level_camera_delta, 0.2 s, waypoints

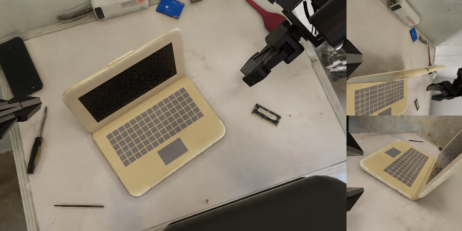R 172 661 279, -66 57 -49, 10 71 69, 47. L -280 596 186, 71 53 46, 54 1 -84, 0. Camera 756, 0 96 27, 100 0 0

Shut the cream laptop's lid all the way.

R490498510491497501501 L519495527500502501500
